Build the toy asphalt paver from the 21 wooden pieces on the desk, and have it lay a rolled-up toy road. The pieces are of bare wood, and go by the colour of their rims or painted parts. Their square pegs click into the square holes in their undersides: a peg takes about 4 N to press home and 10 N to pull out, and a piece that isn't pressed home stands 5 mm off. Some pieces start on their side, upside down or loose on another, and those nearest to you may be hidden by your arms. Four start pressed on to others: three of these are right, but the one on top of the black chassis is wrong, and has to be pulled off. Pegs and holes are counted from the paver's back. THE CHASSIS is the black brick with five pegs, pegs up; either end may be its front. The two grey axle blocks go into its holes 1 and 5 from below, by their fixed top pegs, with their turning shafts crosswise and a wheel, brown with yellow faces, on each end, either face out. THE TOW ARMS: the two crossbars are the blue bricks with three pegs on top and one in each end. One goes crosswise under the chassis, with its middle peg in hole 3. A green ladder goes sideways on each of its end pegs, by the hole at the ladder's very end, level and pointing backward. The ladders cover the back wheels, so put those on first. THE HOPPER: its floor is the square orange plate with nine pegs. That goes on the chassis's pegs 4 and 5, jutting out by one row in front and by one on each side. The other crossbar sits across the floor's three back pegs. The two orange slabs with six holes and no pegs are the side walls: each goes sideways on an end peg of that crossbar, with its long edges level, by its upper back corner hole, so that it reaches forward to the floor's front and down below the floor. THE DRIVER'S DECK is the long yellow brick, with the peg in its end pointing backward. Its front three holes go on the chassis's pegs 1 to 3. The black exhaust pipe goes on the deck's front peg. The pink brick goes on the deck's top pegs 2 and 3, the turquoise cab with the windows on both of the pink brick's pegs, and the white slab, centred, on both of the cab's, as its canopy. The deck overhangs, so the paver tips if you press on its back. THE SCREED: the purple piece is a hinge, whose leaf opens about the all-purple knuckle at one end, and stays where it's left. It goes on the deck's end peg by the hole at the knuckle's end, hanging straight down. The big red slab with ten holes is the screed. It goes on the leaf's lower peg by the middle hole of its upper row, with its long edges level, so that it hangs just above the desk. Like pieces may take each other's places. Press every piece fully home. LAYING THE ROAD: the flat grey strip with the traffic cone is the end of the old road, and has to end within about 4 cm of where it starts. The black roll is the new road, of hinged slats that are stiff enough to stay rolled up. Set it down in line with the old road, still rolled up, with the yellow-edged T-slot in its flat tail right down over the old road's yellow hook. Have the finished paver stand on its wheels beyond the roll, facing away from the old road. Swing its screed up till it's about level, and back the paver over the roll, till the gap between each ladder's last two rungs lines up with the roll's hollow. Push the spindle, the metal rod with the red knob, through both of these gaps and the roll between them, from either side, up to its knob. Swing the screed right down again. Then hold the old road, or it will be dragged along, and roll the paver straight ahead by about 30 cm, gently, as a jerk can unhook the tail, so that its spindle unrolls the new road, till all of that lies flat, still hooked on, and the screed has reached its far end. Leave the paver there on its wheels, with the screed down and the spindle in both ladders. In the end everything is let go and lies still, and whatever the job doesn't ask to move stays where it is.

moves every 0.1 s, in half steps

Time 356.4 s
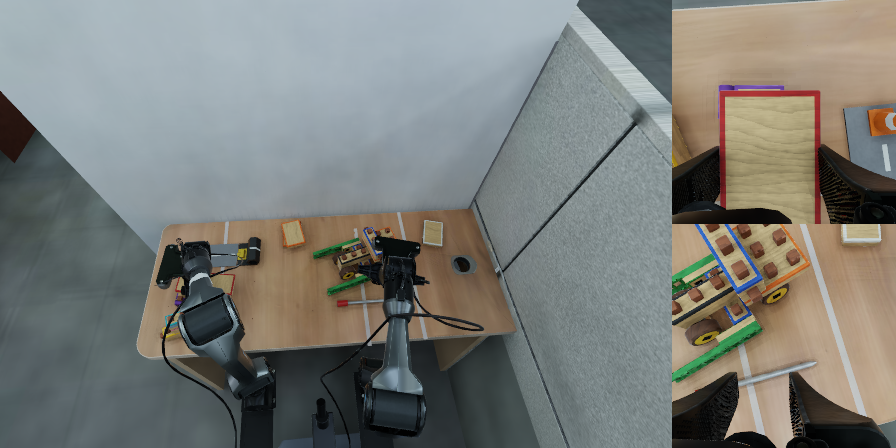C556 R535715357504592539598504481037 L396738361466593510502490600063

R509512509 L502508508
R508504507 L502504504
R506504506
R507504505
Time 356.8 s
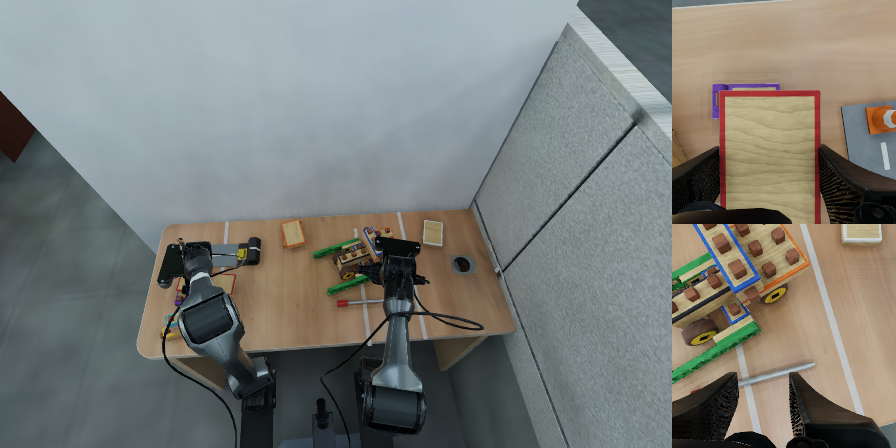C556 R535716357504592539598503482037 L396739362465593510503490599063

R505502504
R504502503
hold
hold
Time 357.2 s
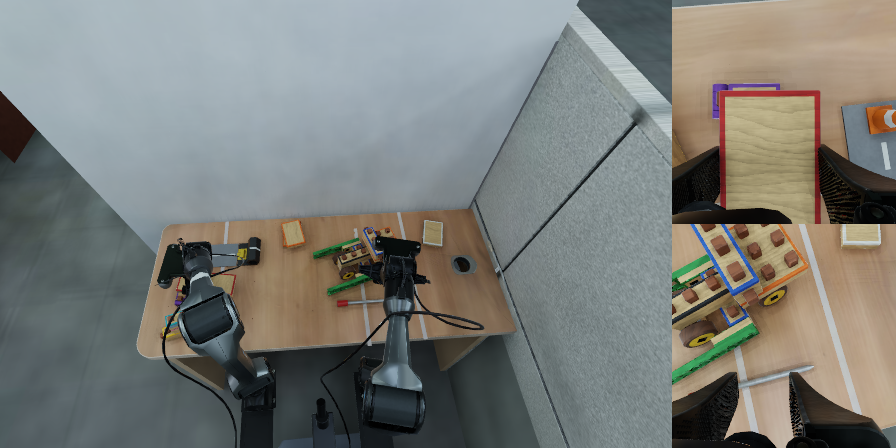C556 R536716358505592539598503482037 L396739362466593510503490599063

hold
L487500500501498502490
L473502501
L449502503503498505490
L434500504503498505490
L440496507504498507490
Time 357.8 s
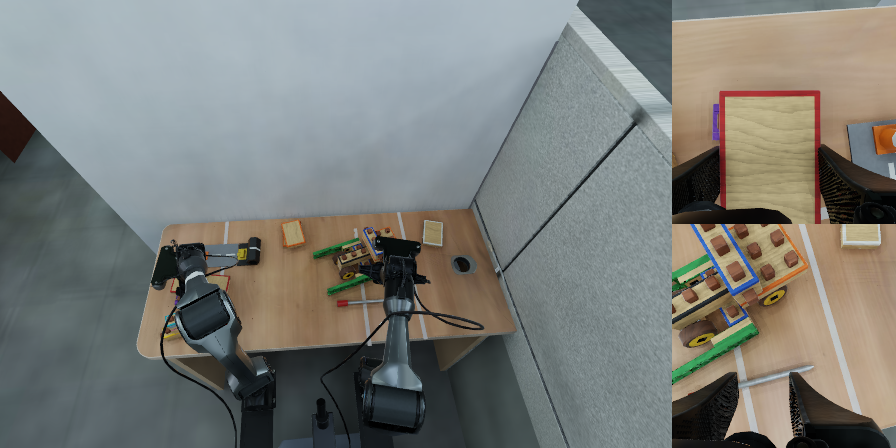C556 R536716358505592539598502482037 L390740361464593510502490600063

L446494509504500507490
L452494508503498505490
L455494509503500505490
L460492506
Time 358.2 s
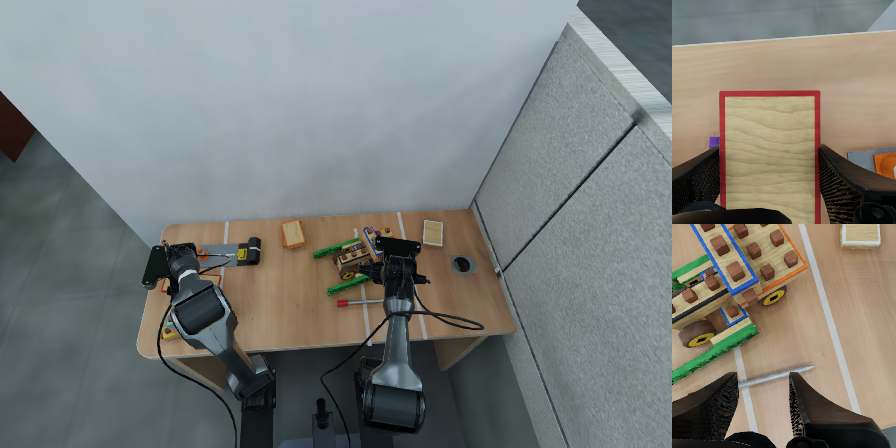C556 R536716358505592539598502482037 L384741362462592510502490599063

L466492505
L473492505502500504490
L477496508
L478500510
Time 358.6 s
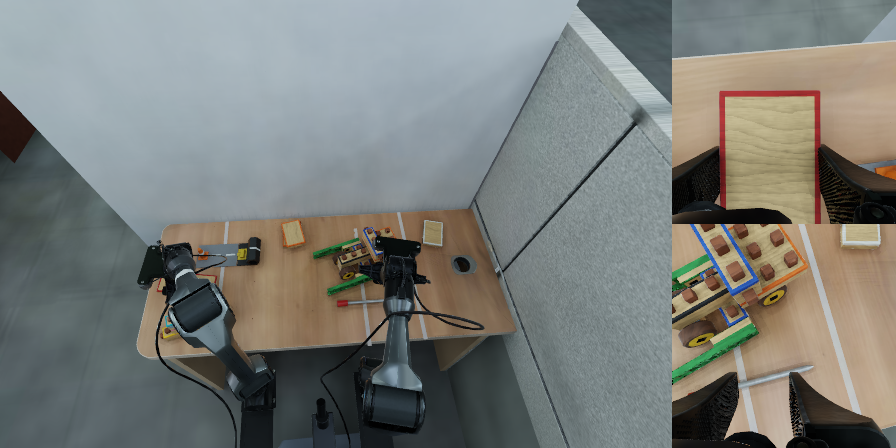C556 R536716358505592539598502482037 L381741362462592510502490599063

L476500511504498503490
L478500510
L481496508
L485494506
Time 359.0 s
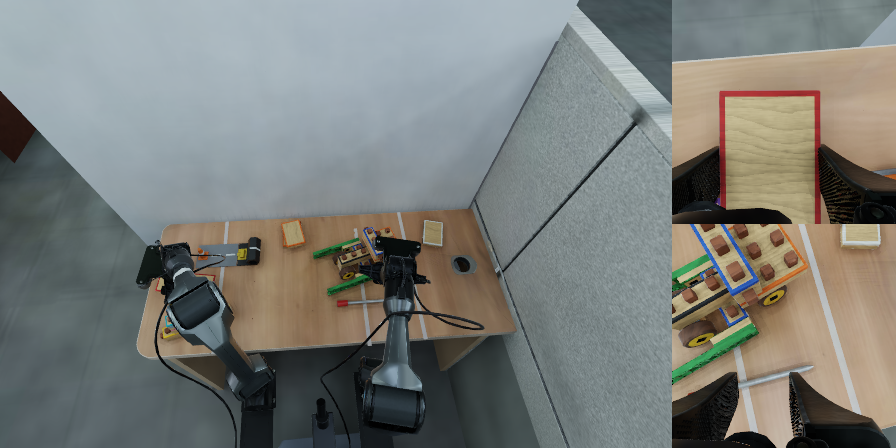C556 R536716358505592539598502482037 L379742363462592510502490599063

L487494505
L489494504
L489494504
L492494502
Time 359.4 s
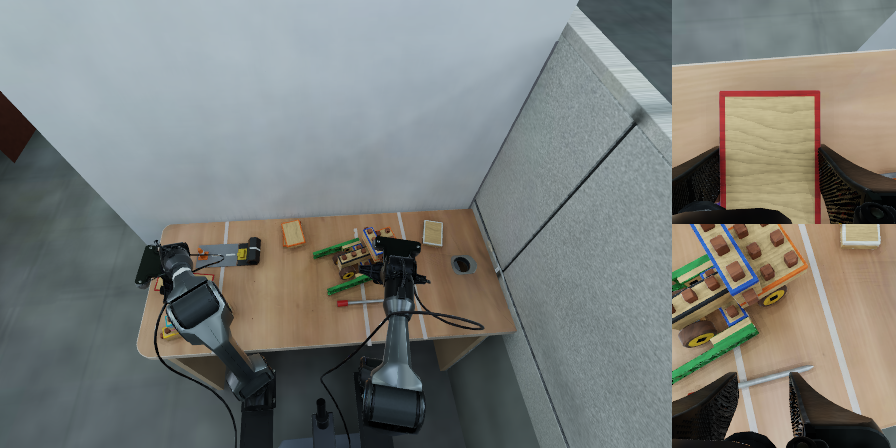C556 R536716358505592539598502482037 L378742364461592511502489599063

L495496503
L498496501
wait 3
L500504500
L500508500
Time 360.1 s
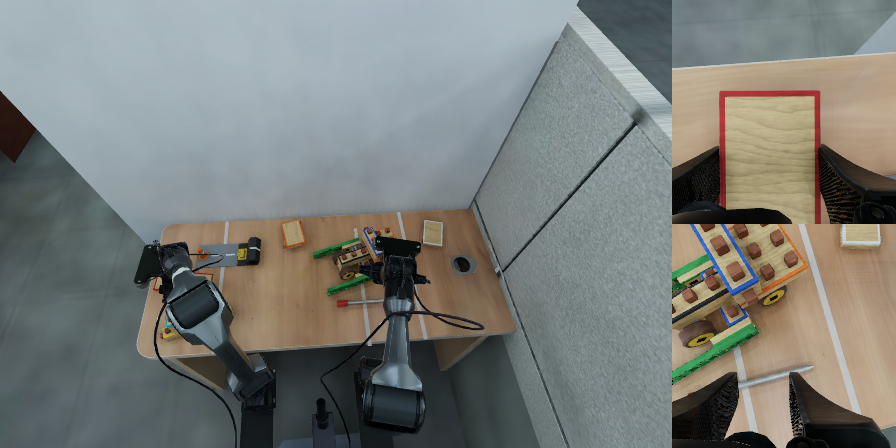C556 R536716358505592539598502482037 L377742364461591511502489599063

L502514499499500498490
L504520495
L506518494
L504516495
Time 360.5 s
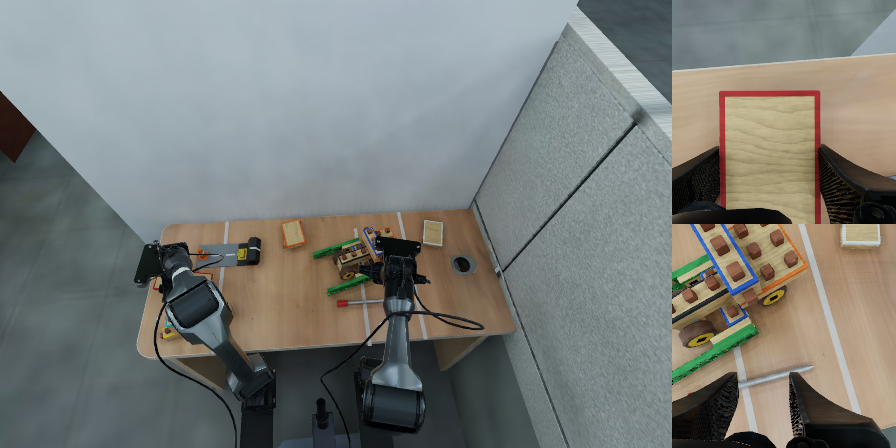C556 R536716358505592539598502482037 L377742365460591512503488599063

L503516494
L503516496
L500514500
L498514501
L499514503
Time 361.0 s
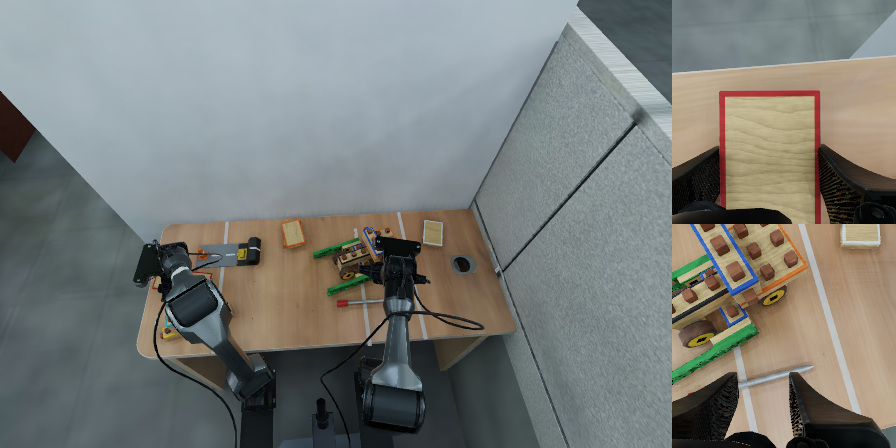C556 R536716358505592539598502482037 L376742365460591512503488599063

L501514502
L499510503
L499510503
L501514502493498490490
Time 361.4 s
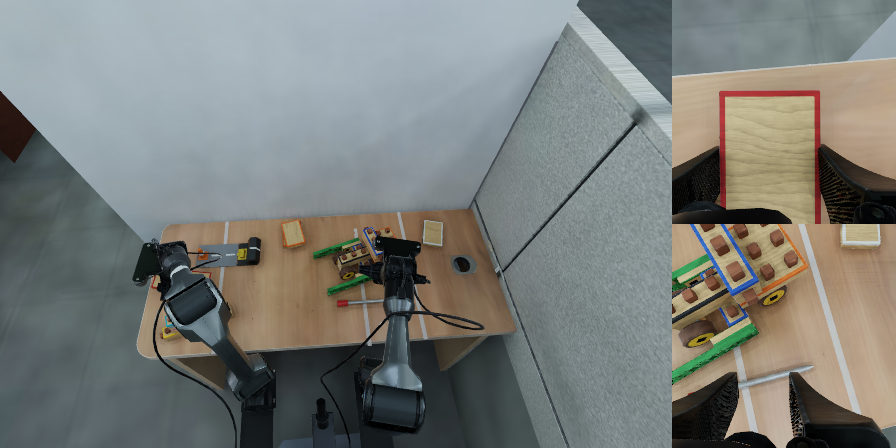C556 R536716358505592539598502482037 L375743366460591512503489599063

L502516499488498486490
L508518493483498482490
L512520489481498481490
L514518488485498485490
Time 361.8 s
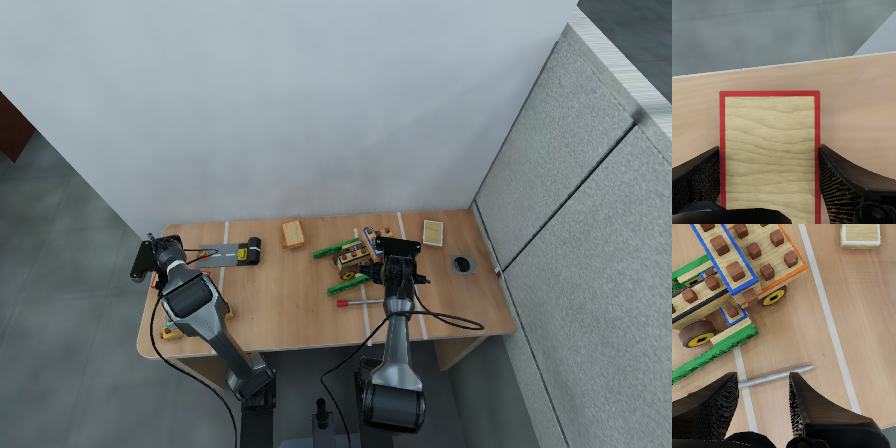C556 R536716358505592539598502482037 L374744367466594506503495600063

L515514490492498489490
L513512491493498492490
L511510492496496493490
L511510492496496493490
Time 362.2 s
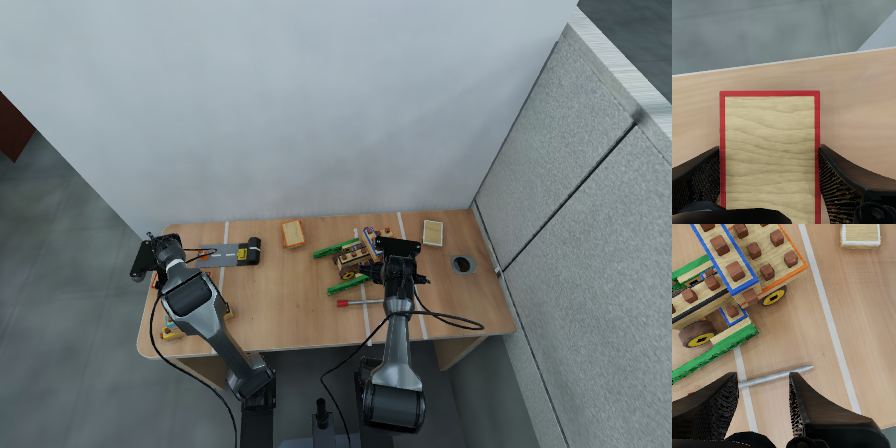C556 R536716358505592539598502482037 L374744367467594504503497600063

L511510492496496493490
L510510493497498495490
L508508493
L506508494
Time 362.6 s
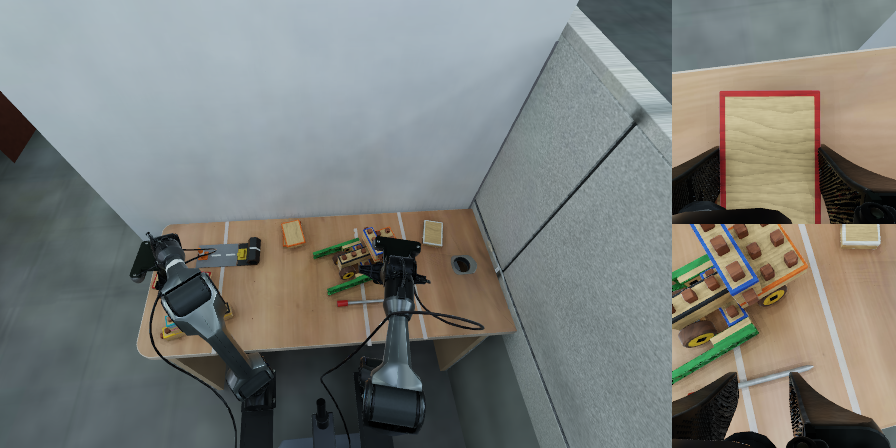C556 R536716358505592539598502482037 L375744366468595504502497600063

L506508494
L504506495
L504506495
L504506495
L504506495
L504506495
L503504496
L503504496
L503504496
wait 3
L504516495496500497490
L510530493495498498490
L512538489494498497490
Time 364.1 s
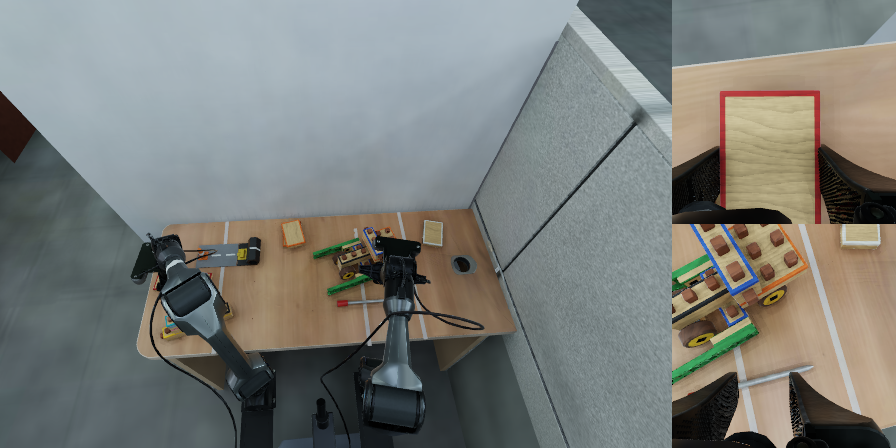C556 R536716358505592539598502482037 L376746365469595503501498600063

L516544487491498496490
L513536491494498497490
L510532493494498497490
L510532493495498496490
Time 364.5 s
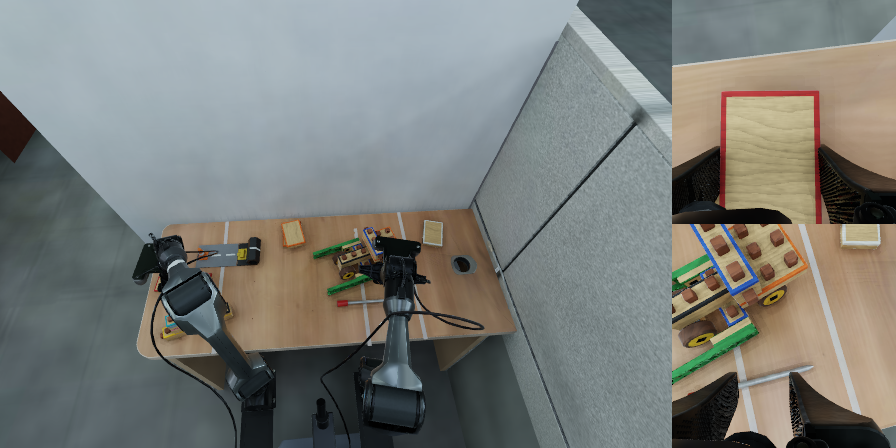C556 R536716358505592539598502482037 L376746365468595502501499600063

L510532493494498494490
L510532493495498496490
L502512499498500496490
L493492508504500498490
L495496507
L497498506
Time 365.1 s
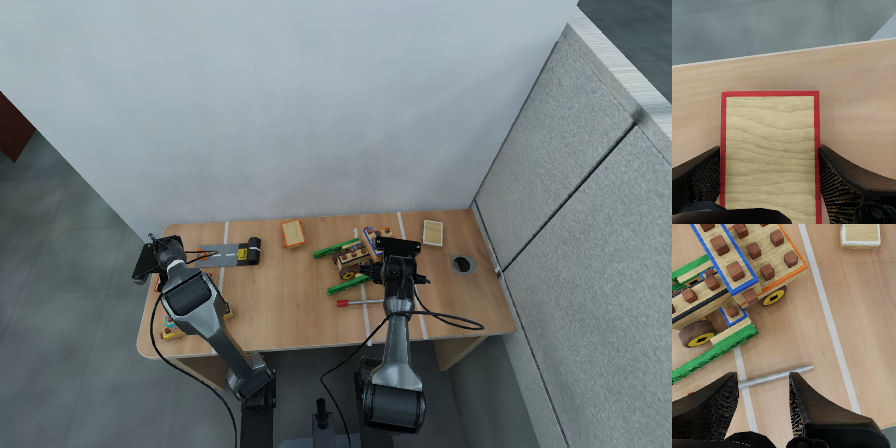C556 R536716358505592539598502482037 L376746365469595502503499600063

L497500506
L497498506
L497498506
L497498506
L497500506
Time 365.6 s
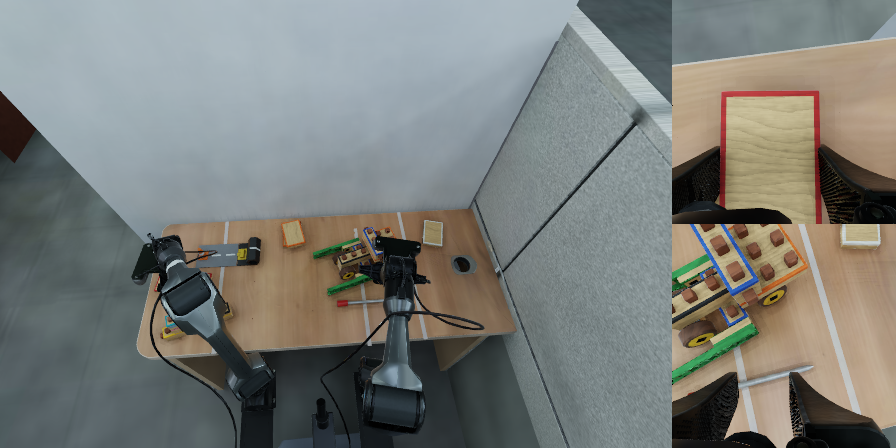C556 R536716358505592539598502482037 L376746365469595502502499600063

L497498506
L497498504
L497498504
L497498504
R500478491504500498506 L497500504501502502537
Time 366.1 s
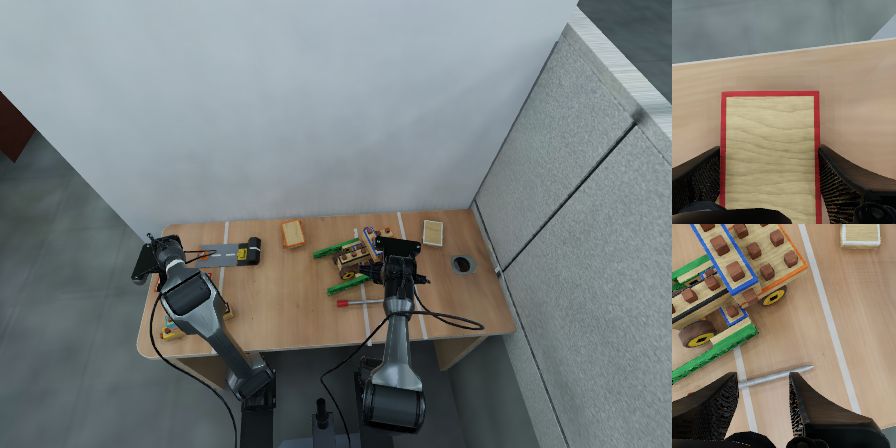C556 R536716357505592539598502482038 L376746365470595502502499600065

R497454481506500499506 L497500504501500502537
R482458501506522503500 L499498503501500502531
R466468530506542511500 L497488504502500504510
R454494562505564518500 L504460503
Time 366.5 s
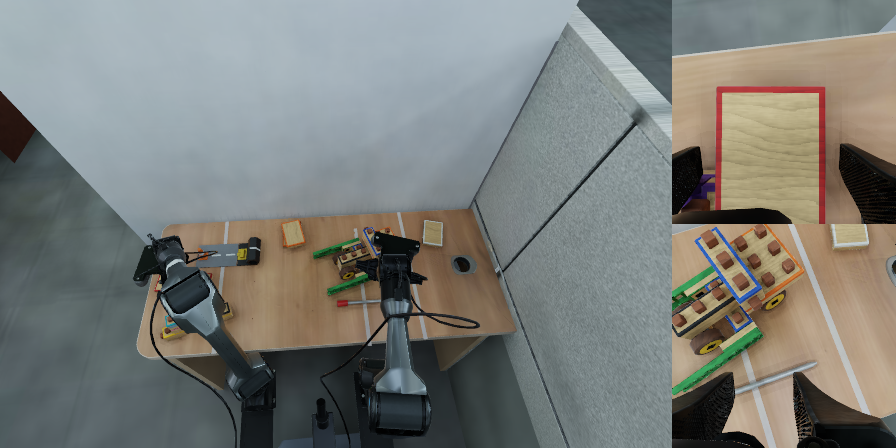C556 R533712358508591540595505470043 L376748365471596501500500600098

R449512578503574521500 L513436502
R441526593500586525500 L552428520502518504500
R435532606501592527500 L587430539504532503500
R433538611500598525500 L620452558503550501500
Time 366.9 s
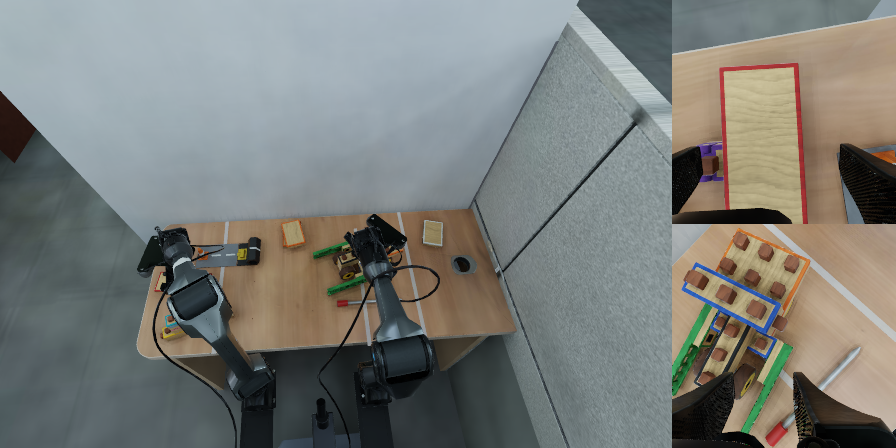C556 R524718373514594531569513429043 L385739368470595504510499600098

R434550613497598524500 L637476564500558500500
R462560577488570511500 L645492565497560499500
R488564541479540500500 L644494568497562499500
R501540511482516496500 L642492569500562500500
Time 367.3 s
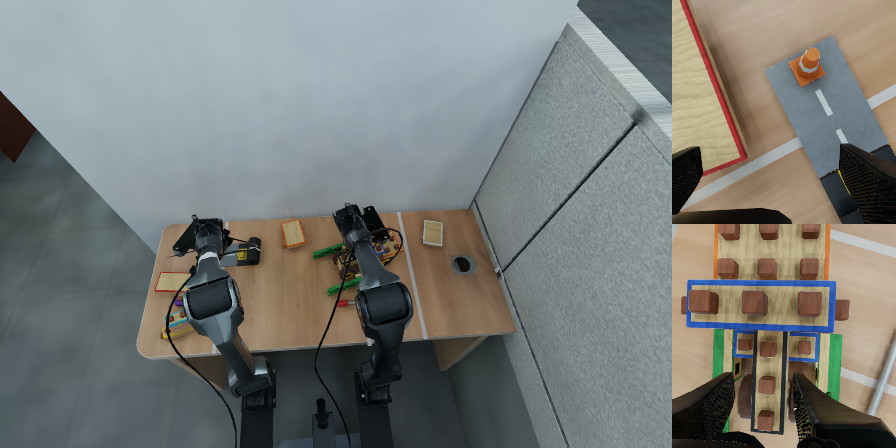C556 R518730385518597518539510408043 L408738379474596512542500591098

R501514502491506496500 L642490569500562500500
R501496502 L644490568500562500500
R501490502 L643490570502562499500
R501490502 L644492572500562500500
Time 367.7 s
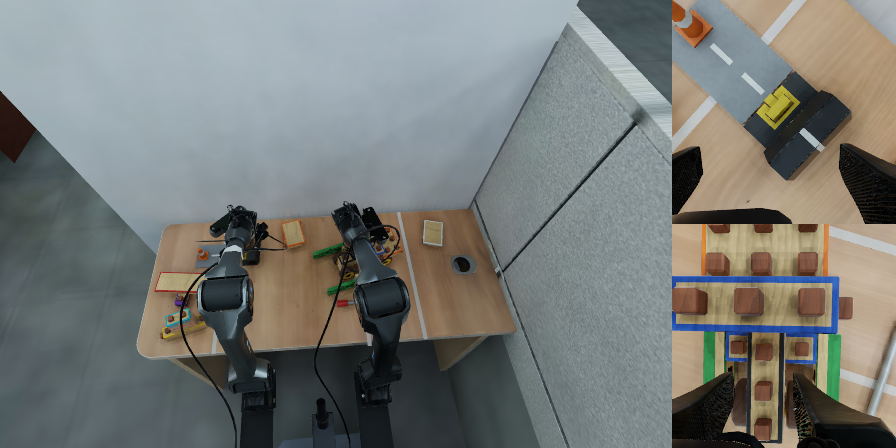C556 R518731385519597515537507408043 L429738389479596518567500574098

R500492500 L644494572500560500500
R500494500 L644494572500560500500
R498496501 L645494569500562500500
L620492558500552500500
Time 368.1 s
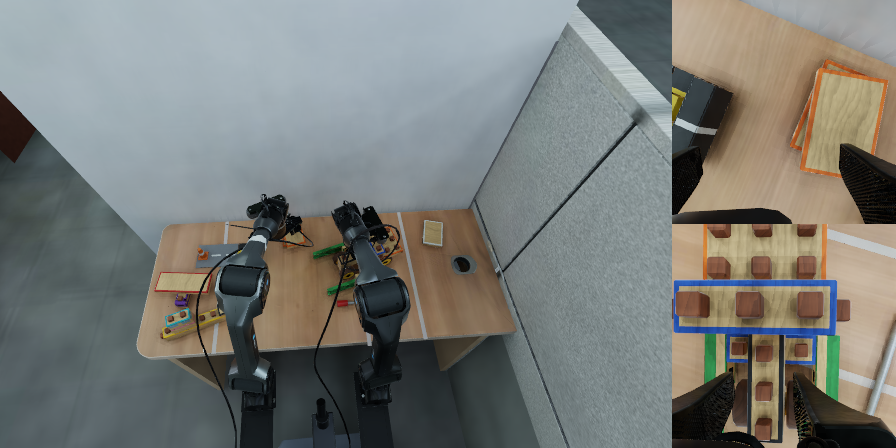C556 R518731385520597515537507407043 L452738400487596523588500548098

L597492545500542500500
L556492527500524500500
L526492513502512499500
L508492507
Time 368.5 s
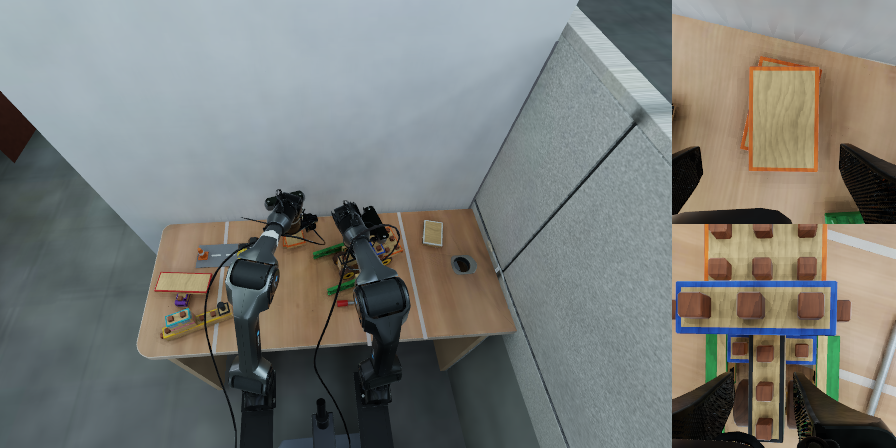C556 R518730385520597515537507407043 L464738405491597524595500532098

L504492507
L503492505
L503492505
L503492505
L503492505
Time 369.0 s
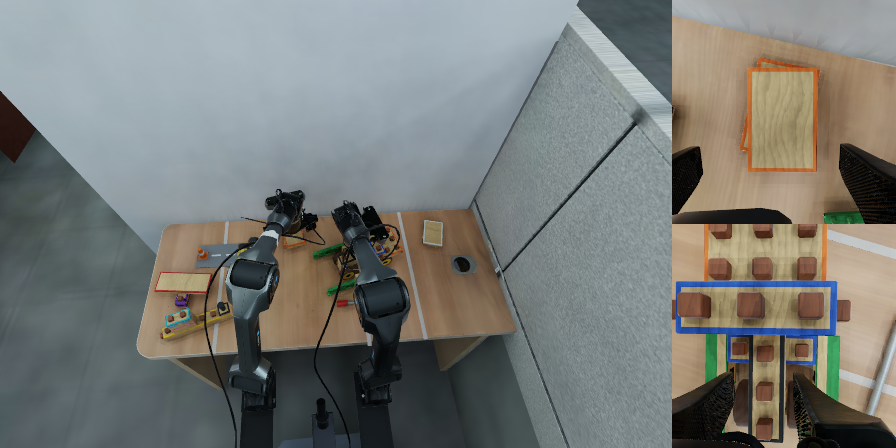C556 R518730385520597515537507407043 L464738406492597525595500532098

L502494504
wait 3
R503508501497500499500 L502506504500502500500
R504516503494500497500 L504514507
R506530506490502494500 L507528512500504500500
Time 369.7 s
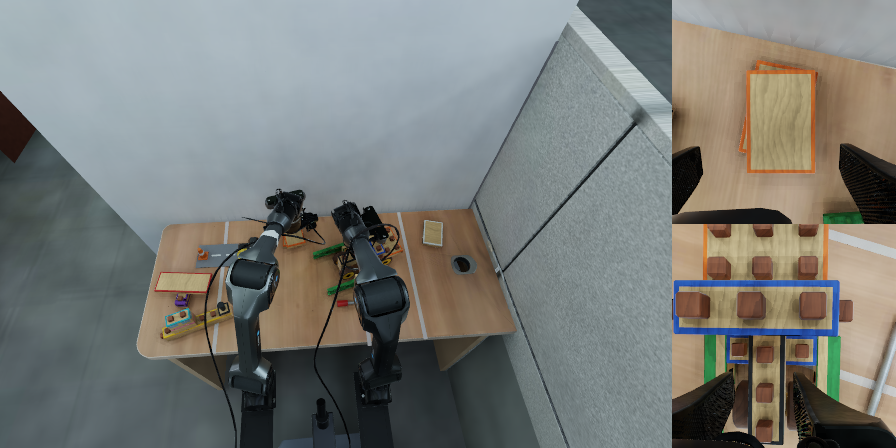C556 R519732386521597514537505407043 L464738406492597525595500531098

R507542508487502493500 L508540519500506500500
R508548507490502494500 L507548521
R510550506494500497500 L504552520
R510542506 L501544518
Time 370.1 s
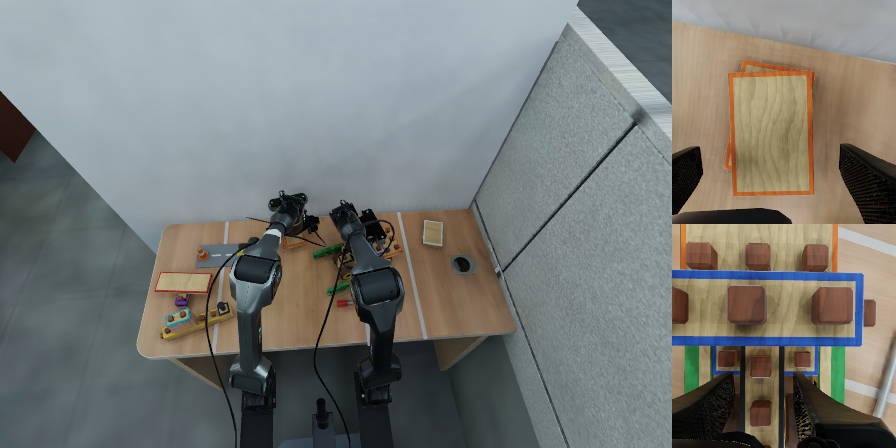C556 R520738386524597508537499407043 L465745409493597525596500529098

R509538504 L499538514
R507526501 L497526506
R506518499 L496518502
R506512499 L496512500
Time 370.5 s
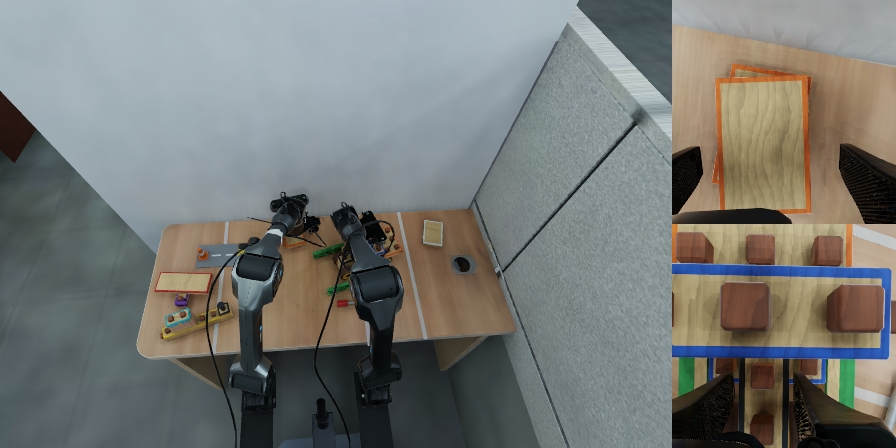C556 R520741387524597509537499407043 L466748410493596525596499528098

R505510497 L495510498
R505510497 L495512498
R505510497 L495512498
R504508498 L495510498
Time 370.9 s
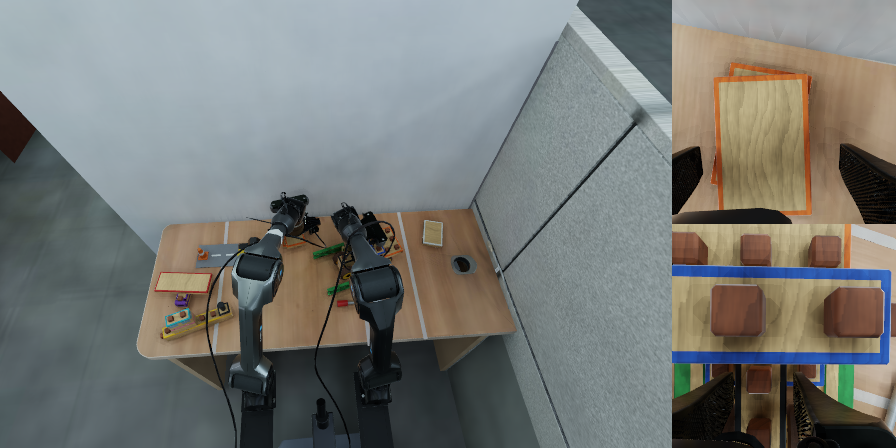C556 R521742387524597508537499407043 L466748410493597525596499528098

R502506499 L496506500
hold
hold
hold
hold
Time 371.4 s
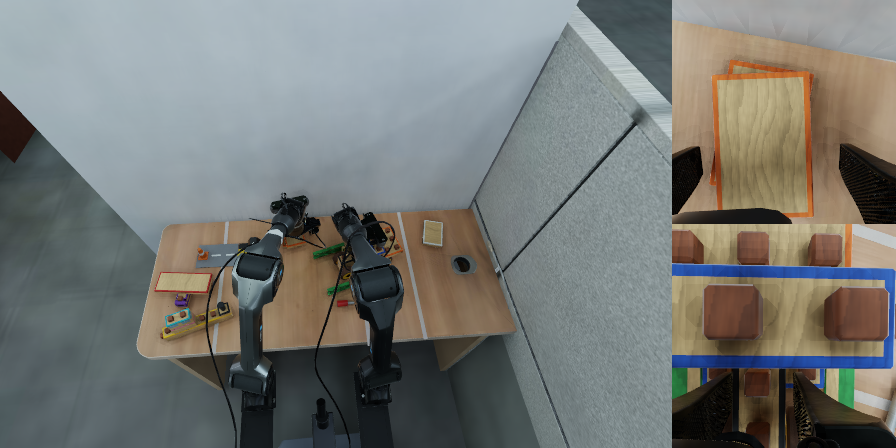C556 R521742387524597508537499407043 L466749410493597525596500528098

R500500500500500500460 L500498500500500500460
R500500500500500500460 L500500500500500500460
R500500500500500500469 L500500500500500500460
R500500500500500500470 L500500500500500500460
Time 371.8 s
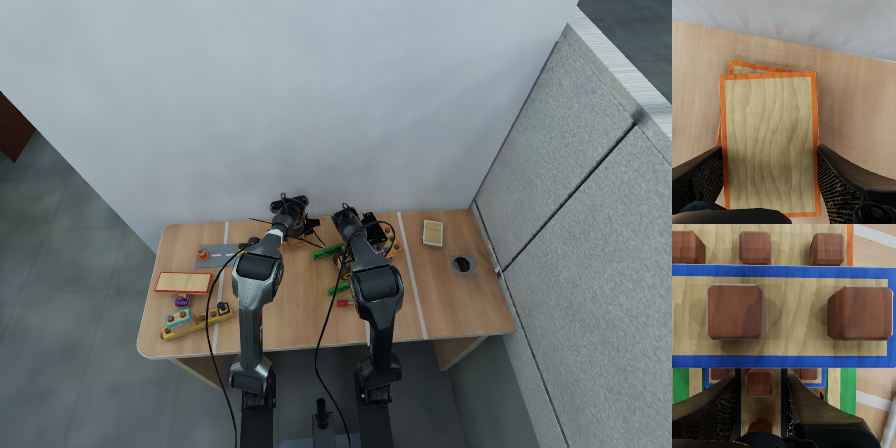C556 R521742387524597509537499407031 L466749410493597525596500528063

R500500500500500500470 L500500500500500500460
L500500500500500500460
L500500500500500500460
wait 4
L500476500
L499452498
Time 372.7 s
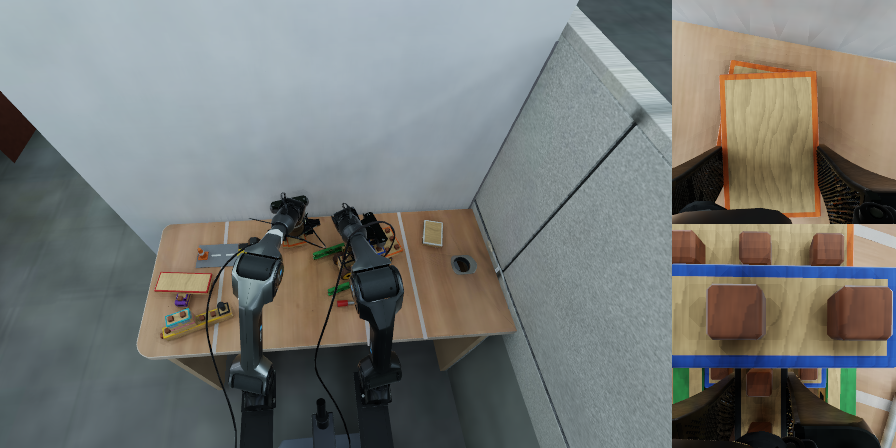C556 R521742387524597509537499407031 L465749410493597524596500528063

L497434470497472481490
L498420442493444463490
R500480500 L502422419489418447490
R500460500503500501490 L507434405484406438490
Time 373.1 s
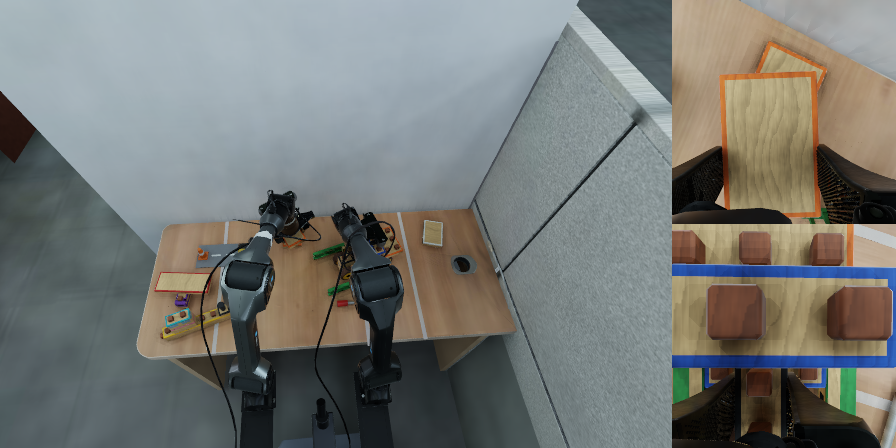C556 R521742387524597508537499407031 L464738402504598522582484555063

R502430524518506513490 L515442401480402434490
R504402550537512526490 L521442400477402433490
R506384586555518538490 L526438406474404432490
R505378606568522545490 L533436409473406430490
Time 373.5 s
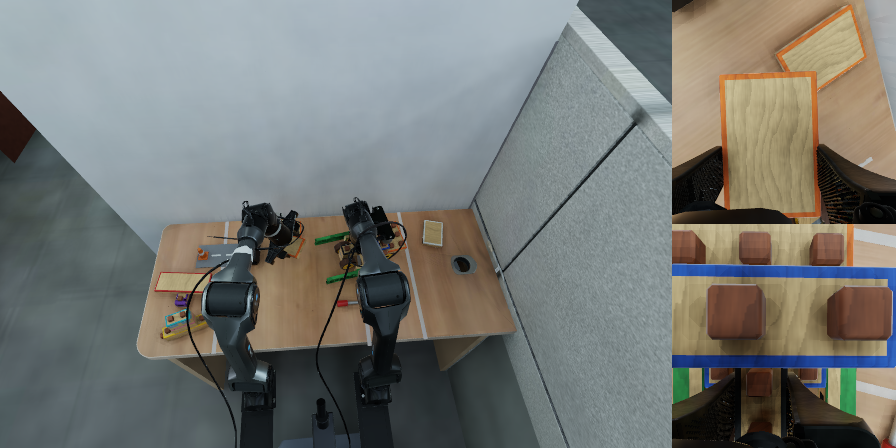C556 R522735390516598515529510405031 L466730388525595520540472587063

R498376613572526552490 L536434415473408428490
R494370610574530557490 L537434418470410428490
R473360567554542571490 L540432423469412426490
R454352525537550580490 L542430427465414423490
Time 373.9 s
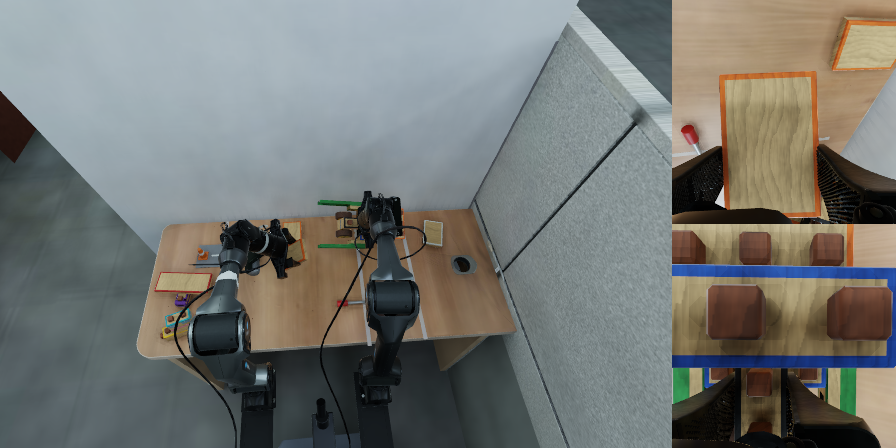C556 R522721404491589544496544410031 L471719374549582528473484595063

R439350483516552589490 L542430434466418421490
R430354459505552593490 L541428437464420417490
R426362447497550595490 L543432449466426416490
R424370444495550596490 L546436459466430416490
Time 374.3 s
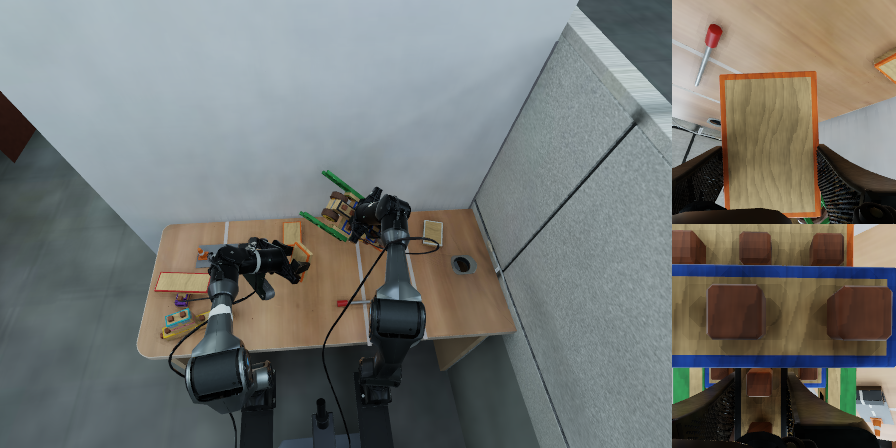C556 R513705397465580549450528418031 L476710365565564542434520572063

R424430448486546592490 L552462490477456442490
R426488456477540588490 L553486519488476466490
R435538472472528574490 L537498526497490486490
R447560486475524563490 L520500516499496494490
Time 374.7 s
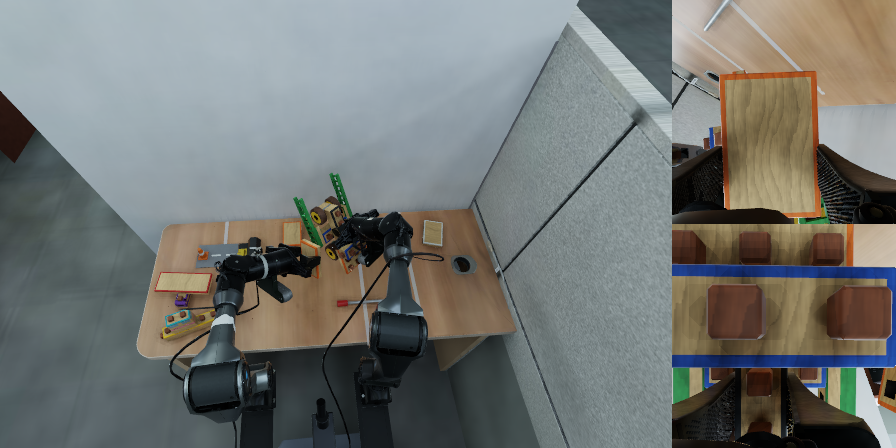C556 R502709387443570544430487430031 L483707366569554549429537560063

R461548499483518548490 L511500503
R470534507491514537490 L510498497
R480502513499510523490 L510498497
R488480516506506515490 L510498497
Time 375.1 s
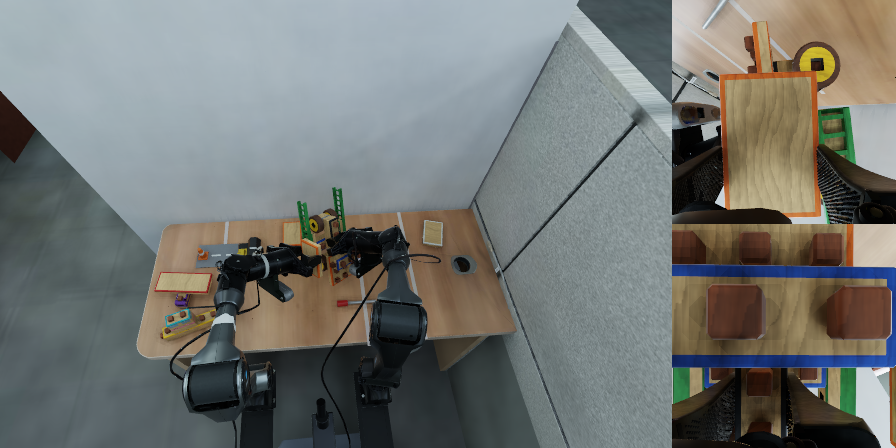C556 R498720385436565541428469437031 L483707366569554549429537560063

R492468514508504511490 L508498498
R492466511509504509490 L504500498
R492468511508502507490
R492468511508502507490
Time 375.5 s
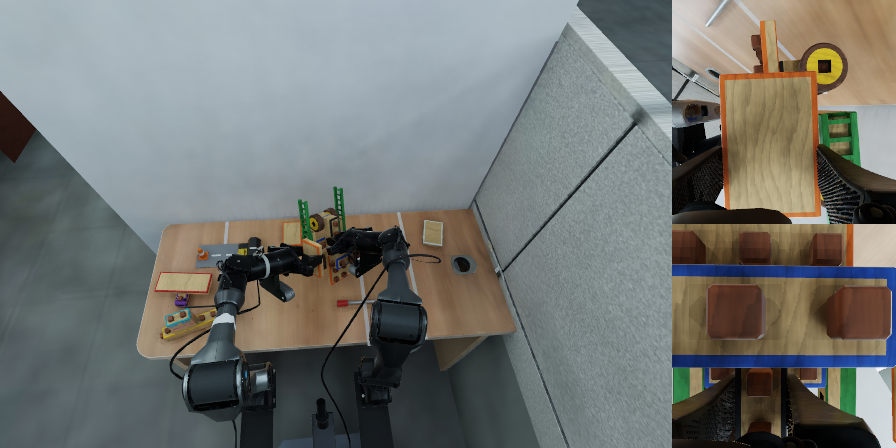C556 R498719386435563543428468439031 L484707366569553548429538559063

R493470508508502507490
R495474507507500505490
R497480506505500502490
R497488504
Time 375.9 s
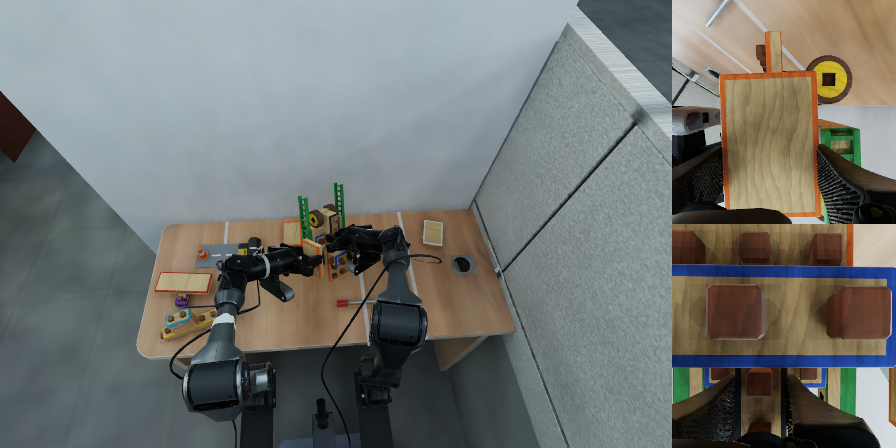C556 R497716388435561545428468438031 L484707366569553548429539559063

R497494499
hold
hold
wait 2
L504508498
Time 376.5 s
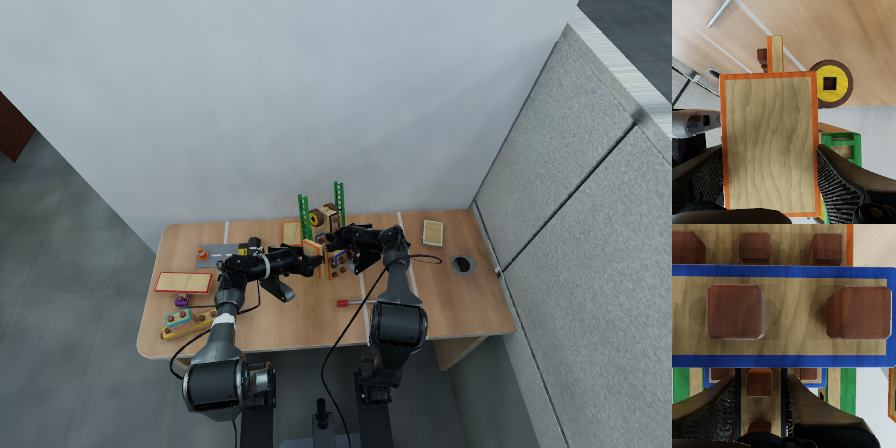C556 R497716388435560546428469438031 L484707366570553548430539559063

L509516495
L516532491
L519540492
L513532495503498501490
